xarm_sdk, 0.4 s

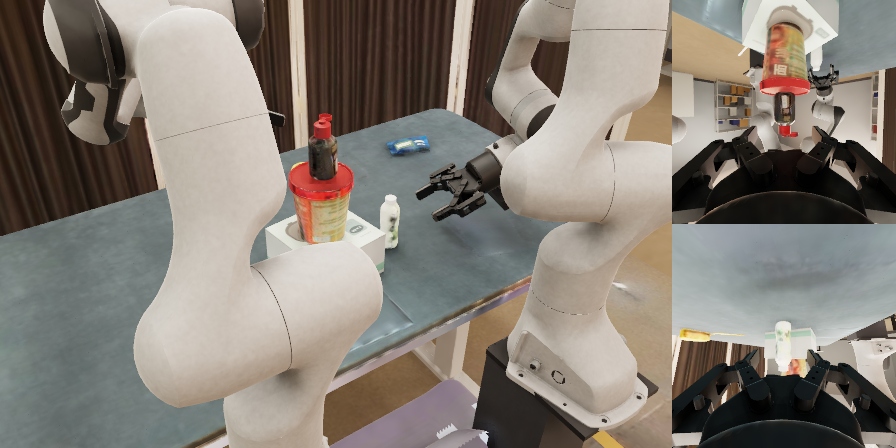R 372 -286 82, 23 88 -41, -97 25 0, 75. L 451 14 290, -68 -70 -21, 72 -70 0, 85. Camera -422 427 764, 70 -43 -57, -53 -85 0
right.set_servo_cartesian([372.0, -285.6, 81.7, 179.5, 65.7, -105.2])
right.set_gripper_position(748)
left.set_servo_cartesian([451.4, 13.9, 290.3, -179.1, 78.0, 46.6])
left.set_gripper_position(845)

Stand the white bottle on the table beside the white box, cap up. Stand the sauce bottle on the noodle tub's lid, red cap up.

finish()
